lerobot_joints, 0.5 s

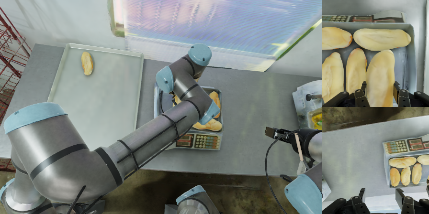R joints 37 -126 112 -95 -71 -42, 359 -419 419, 45 -7 -89, 13 99 -1, 61. L joints 42 -58 70 -102 -90 -50, 570 -138 190, 0 0 -100, -3 100 0, 51. Camera 165 26 972, 40 -9 -91, 6 -99 13
{"right_j1.pos": 36.9, "right_j2.pos": -126.4, "right_j3.pos": 111.5, "right_j4.pos": -95.3, "right_j5.pos": -71.3, "right_j6.pos": -42.4, "right_grip.pos": 69, "left_j1.pos": 41.6, "left_j2.pos": -57.6, "left_j3.pos": 69.7, "left_j4.pos": -101.9, "left_j5.pos": -90.0, "left_j6.pos": -49.8, "left_grip.pos": 58}

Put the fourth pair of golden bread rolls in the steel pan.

{"right_j1.pos": 36.9, "right_j2.pos": -126.4, "right_j3.pos": 111.5, "right_j4.pos": -95.3, "right_j5.pos": -71.3, "right_j6.pos": -42.4, "right_grip.pos": 70, "left_j1.pos": 42.4, "left_j2.pos": -57.8, "left_j3.pos": 70.1, "left_j4.pos": -102.0, "left_j5.pos": -90.0, "left_j6.pos": -49.1, "left_grip.pos": 57}
